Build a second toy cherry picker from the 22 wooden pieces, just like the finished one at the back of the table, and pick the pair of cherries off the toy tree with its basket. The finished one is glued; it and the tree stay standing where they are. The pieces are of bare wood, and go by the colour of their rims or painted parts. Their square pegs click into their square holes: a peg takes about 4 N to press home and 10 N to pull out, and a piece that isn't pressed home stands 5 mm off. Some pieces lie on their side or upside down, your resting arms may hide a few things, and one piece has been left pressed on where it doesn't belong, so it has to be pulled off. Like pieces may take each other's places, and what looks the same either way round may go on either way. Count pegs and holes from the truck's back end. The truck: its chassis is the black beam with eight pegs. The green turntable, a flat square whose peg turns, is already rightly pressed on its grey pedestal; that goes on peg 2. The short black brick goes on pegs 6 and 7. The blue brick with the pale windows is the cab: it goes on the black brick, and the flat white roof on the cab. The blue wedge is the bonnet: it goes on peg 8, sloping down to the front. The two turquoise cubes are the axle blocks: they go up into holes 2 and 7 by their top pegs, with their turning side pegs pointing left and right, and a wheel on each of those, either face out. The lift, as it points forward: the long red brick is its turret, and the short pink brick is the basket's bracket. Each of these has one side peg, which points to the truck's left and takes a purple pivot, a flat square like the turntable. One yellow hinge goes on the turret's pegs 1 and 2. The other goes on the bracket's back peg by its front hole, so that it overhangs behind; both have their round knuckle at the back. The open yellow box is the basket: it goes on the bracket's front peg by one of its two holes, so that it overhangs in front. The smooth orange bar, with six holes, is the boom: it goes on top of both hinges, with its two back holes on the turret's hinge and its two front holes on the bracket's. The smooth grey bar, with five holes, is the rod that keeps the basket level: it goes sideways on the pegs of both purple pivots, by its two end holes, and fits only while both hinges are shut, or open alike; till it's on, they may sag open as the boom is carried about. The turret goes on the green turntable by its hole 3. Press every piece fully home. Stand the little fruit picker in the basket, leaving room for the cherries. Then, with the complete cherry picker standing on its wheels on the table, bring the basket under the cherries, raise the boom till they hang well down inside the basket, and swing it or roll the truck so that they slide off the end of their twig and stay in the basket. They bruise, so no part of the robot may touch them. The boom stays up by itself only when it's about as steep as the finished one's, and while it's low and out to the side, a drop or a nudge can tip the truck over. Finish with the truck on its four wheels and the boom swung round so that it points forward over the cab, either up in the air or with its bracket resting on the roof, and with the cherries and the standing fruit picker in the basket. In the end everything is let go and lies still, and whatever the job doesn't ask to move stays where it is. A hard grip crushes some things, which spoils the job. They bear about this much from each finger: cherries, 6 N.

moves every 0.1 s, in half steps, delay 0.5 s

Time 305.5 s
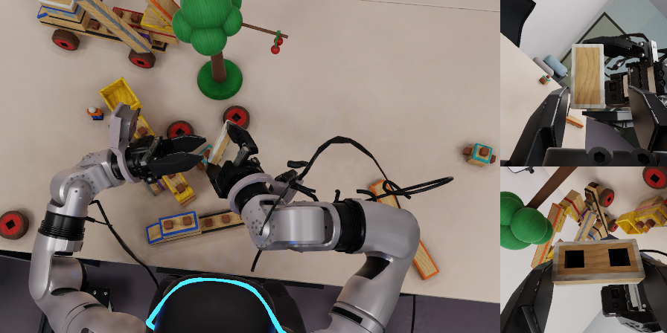C575 R488677312460545580456567440063e546664274 L481676308595474515493432427048e426691260

hold
L502508504502496498500
L505518510502494496500
L511512509502496496500
L519502508
L522496504
L522492504
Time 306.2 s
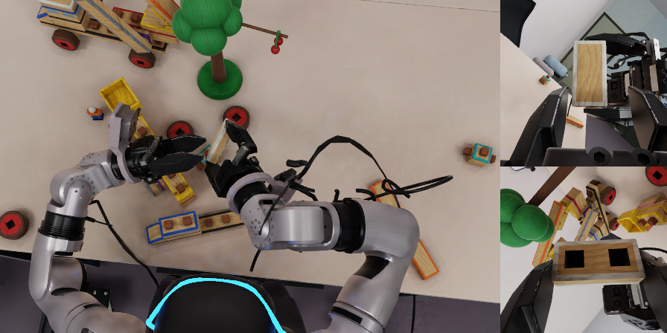C575 R488677312460544580455567441063e546663274 L482676309595473515493432427048e426692260

L520492502
L518492500
L518492500
L518492500
L516490500
